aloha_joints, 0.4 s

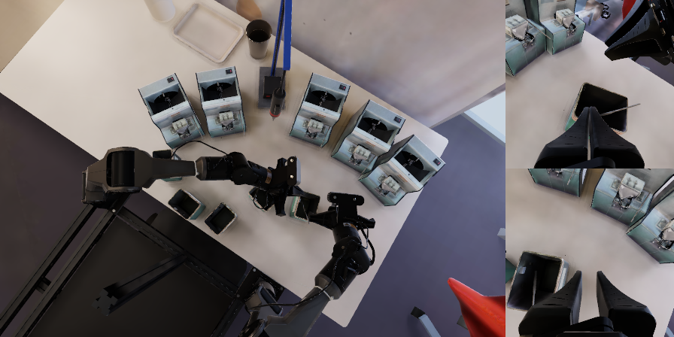R joints -13 82 -56 23 47 -57, 334 -325 178, 48 15 -86, 45 -89 9, 14. L joints -53 121 -98 -44 24 34, 311 -215 164, 24 -76 -60, -85 -47 26, 0. Camera 171 -138 989, 15 9 -98, 55 -84 1
[-0.922, 2.115, -1.703, -0.761, 0.423, 0.591, 0.00, -0.228, 1.424, -0.982, 0.409, 0.822, -0.992, 0.15]

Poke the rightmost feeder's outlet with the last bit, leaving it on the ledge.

[-0.923, 2.146, -1.745, -0.770, 0.421, 0.600, 0.00, -0.303, 1.308, -0.900, 0.479, 1.010, -1.211, 0.15]
